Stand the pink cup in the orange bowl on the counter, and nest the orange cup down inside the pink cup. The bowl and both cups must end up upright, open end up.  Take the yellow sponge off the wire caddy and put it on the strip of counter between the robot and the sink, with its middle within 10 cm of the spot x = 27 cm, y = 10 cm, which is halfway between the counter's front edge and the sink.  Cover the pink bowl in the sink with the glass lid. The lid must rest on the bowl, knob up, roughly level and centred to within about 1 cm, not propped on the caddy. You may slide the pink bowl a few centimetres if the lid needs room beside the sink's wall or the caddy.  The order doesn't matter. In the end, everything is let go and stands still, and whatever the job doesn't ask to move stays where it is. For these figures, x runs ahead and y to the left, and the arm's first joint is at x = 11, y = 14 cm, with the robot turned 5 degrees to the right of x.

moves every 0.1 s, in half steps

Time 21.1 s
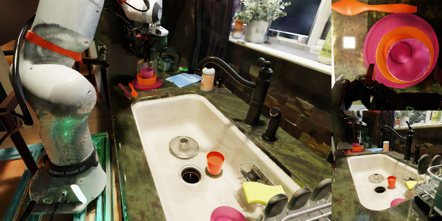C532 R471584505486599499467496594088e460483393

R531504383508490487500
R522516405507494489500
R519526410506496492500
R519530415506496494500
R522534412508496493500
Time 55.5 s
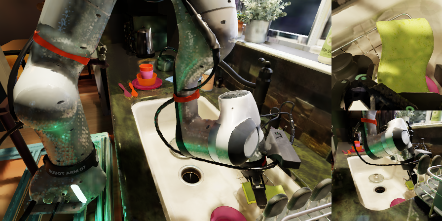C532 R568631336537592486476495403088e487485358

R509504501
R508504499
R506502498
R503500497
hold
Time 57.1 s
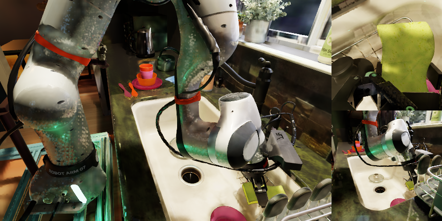C532 R570631336539591487476496403068e488487359

R496500501500500500460
R497500503
R496500501
R496500501
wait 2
R487478507
R479456514501502502490
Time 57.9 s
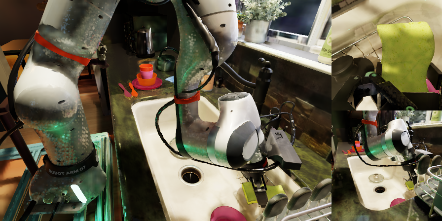C532 R569631336539591487476497403068e487485359

R455434529503516508490
R431416539504528511490
R417412546503538516490
R409412549503544516490
R415426543503540514490
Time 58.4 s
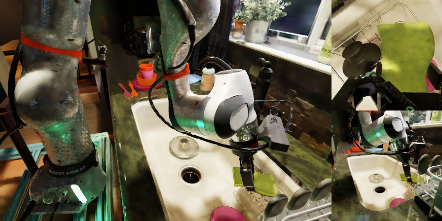C532 R559621342530594482461495408068e473474355

R415434541501538510490
R413440537501540510490
R418444533499538509490
R416442532496538508490
R416440532496538506490
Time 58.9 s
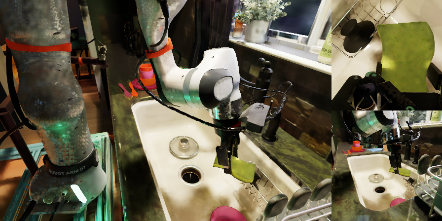C532 R545613350519595477443492419068e458466350

R412440533496540506490
R409440532493538505490
R409440530492538503490
R408440528492536501490
R432450518493528498490
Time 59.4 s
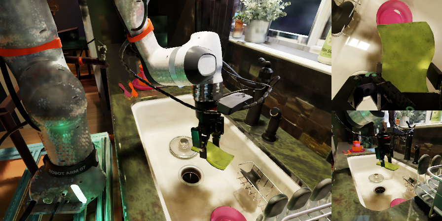C532 R530607356510595470429486431068e445463345

R431452516492526496490
R427454515490528497490
R417452519489530498490
R435458514490524497490
R433458515489522493490
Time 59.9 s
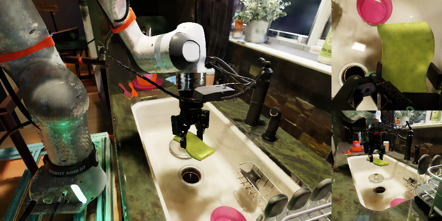C532 R516602360504593464420482443068e436462340

R428458513488524491490
R416458515487526492490
R434462511488520491490
R432464511486522490490
R429466508485526488490
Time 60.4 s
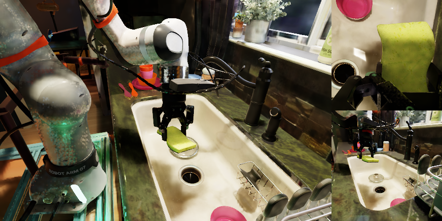C532 R501598363501590457413479455068e427462335

R417466510482528485490
R437470507485522486490
R434474506481524483490
R430480506481528481490
R428482506478528480490
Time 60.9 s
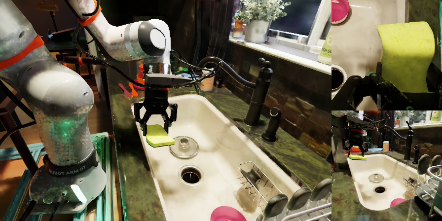C532 R486597366498586449407480470068e423462334

R424490506474530475490
R421496505473532471490
R441498502476526474490
R445510500475524473490
R451518498475526471490
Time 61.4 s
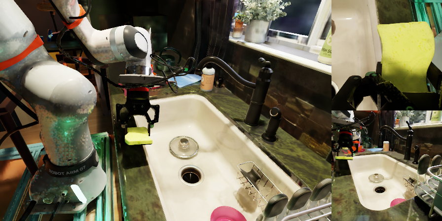C532 R471599366500579439401490486068e422462337

R463516498477522476490
R474524499481516481490
R485528501485512486490
R492532503489510487490
R499524509492506490490
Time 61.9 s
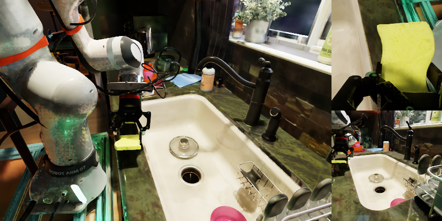C532 R465604364501573432400496495068e427461345

R505522509495504491490
R510520511497502491490
R515518512497500492490
R517514511497500492490
R518512509497498491490
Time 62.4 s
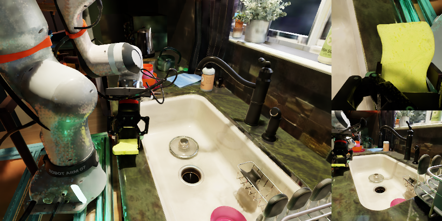C532 R464609364500573431400496496068e431461350

R520514508497500491490
R520516508497500491490
R520516508497500492490
R520514508497500492490
R520510510499500492490
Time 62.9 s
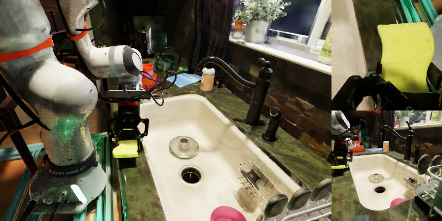C532 R463610364500572431400497496068e432462352

R521508512499500492490
R521506512500500494490
R521506512500500494490
R519506510
R514506510
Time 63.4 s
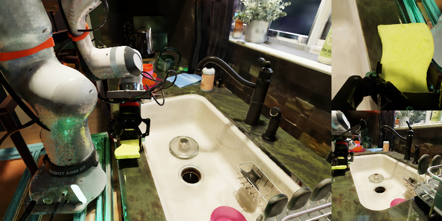C532 R465611364502572431400499496068e433462353

R509504507
R504502505
hold
hold
hold
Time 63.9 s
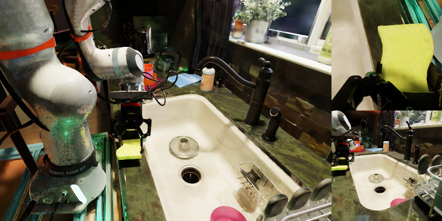C532 R466611365502572430400500497068e435462355

hold
hold
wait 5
R499496498500500500521
R499496498500500500521
R499496498500500500521
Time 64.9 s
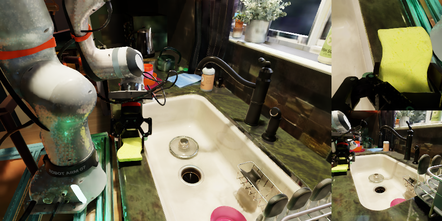C532 R466612366502572431400500496079e435462355

R499496496498500501514
R499496496498500501505
R499496496
R499496496
R499496496
R499496496
R499496496
R499496496
R499496498
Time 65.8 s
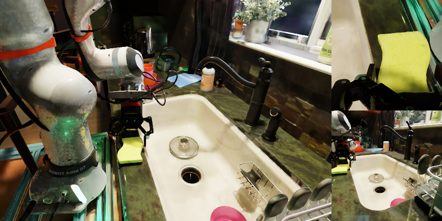C532 R466612365502572431400500496088e435462355

hold
hold
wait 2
R500474506
R500450511
R512426517509508495500
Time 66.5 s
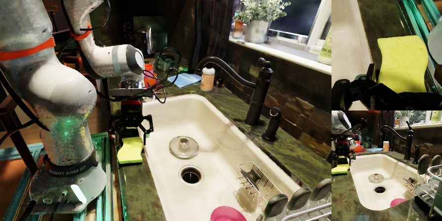C532 R466609365502571429400499497088e434462354

R526410520516518490500
R543424514524528485500
R554442509528536484500
R564472496530542483500
R569492491529546486500
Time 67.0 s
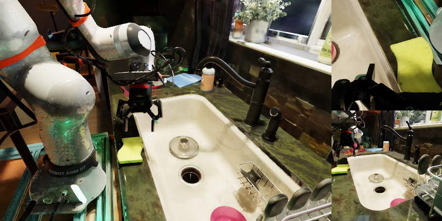C532 R473597368497578438401507513088e423462339

R577514490528548484500
R588530490528548482500
R595542488523546481500
R598550484519544483500
R583550488514536486500
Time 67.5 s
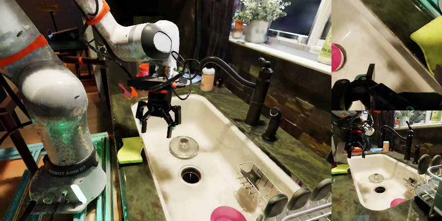C532 R488599365489589456411511544088e424462338

R583558488511534490500
R586562486511534488500
R590566483511534488500
R589572477511534488500
R591578474511532488500
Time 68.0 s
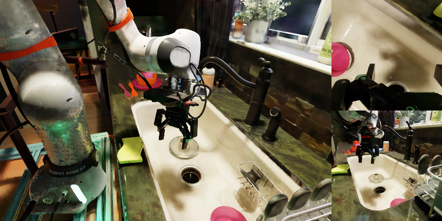C532 R500606364487593466421511561088e434461344

R590582472511532488500
R587586469509532488500
R586590467509532490500
R584592466511534490500
R563576474508526493500
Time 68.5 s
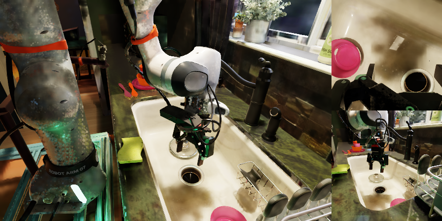C532 R515619359489597478436510576088e451464350

R560578472508526493500
R562580472509524490500
R568588470513528489500
R554576468510520492500
R555580464510520492500
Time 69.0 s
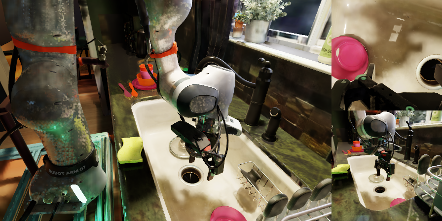C532 R524628356491599486449507586088e464469353

R558584465509520490500
R562588465511522490500
R551578469508518493500
R545576471508516493500
R540570475506514494500
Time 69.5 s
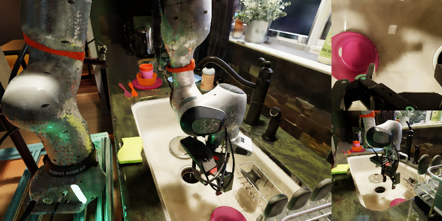C532 R533639351495600494461504592088e478477353

R534564477506512494500
R531558479506510494500
R527552480506510494500
R520544484505506496500
R516540486503506497500
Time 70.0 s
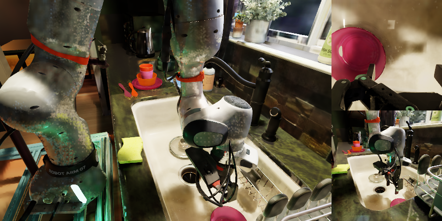C532 R538645348497600498467501594088e484481350

R514536486503504497500
R512536487503504497500
R512538485503506497500
R513538483502506495500
R510536486502504495500
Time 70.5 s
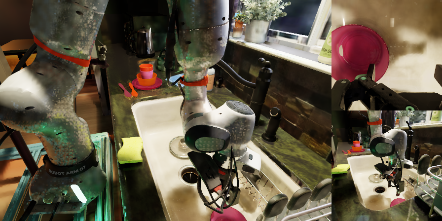C532 R540647347499600500469500595088e487484348

R507532489
R503528490
R501524491
R501522491
R499520492
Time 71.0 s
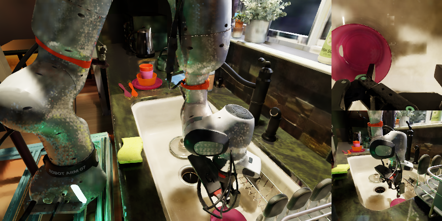C532 R540649347500600500470500595088e489485347

R500514494
R501508497
hold
hold
R501496502
